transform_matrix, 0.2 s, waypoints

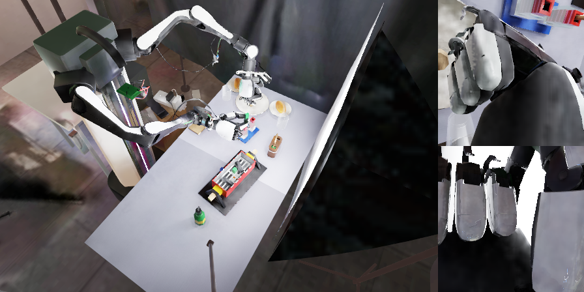R 491 237 158, 46 81 36, -88 47 7, 9, tips 34 87 69, 35 51 74, 22 74 4, 40 70 -7, 51 71 -24. L 459 453 104, -3 57 -82, 5 -82 -58, 79, tips 30 -119 86, 32 -15 89, 20 -70 21, 33 -71 6, 48 -69 -7. Camera 799 -554 1161, -28 49 -83, 87 50 0
right matrix: 0.113 -0.880 0.462 0.491 0.347 0.470 0.811 0.237 -0.931 0.068 0.359 0.158; gripper: 0.009; thumb: 0.034 0.087 0.069; index: 0.035 0.051 0.074; middle: 0.022 0.074 0.004; ring: 0.040 0.070 -0.007; little: 0.051 0.071 -0.024
left matrix: 0.998 0.049 -0.027 0.459 0.056 -0.817 0.575 0.453 0.006 -0.575 -0.818 0.104; gripper: 0.079; thumb: 0.030 -0.119 0.086; index: 0.032 -0.015 0.089; middle: 0.020 -0.070 0.021; ring: 0.033 -0.071 0.006; little: 0.048 -0.069 -0.007

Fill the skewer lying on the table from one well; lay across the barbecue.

right matrix: 0.094 -0.880 0.466 0.488 0.336 0.468 0.817 0.238 -0.937 0.080 0.340 0.145; gripper: 0.000
left matrix: 0.998 0.049 -0.026 0.459 0.055 -0.818 0.573 0.453 0.007 -0.573 -0.819 0.104; gripper: 0.084; index: 0.033 -0.016 0.089
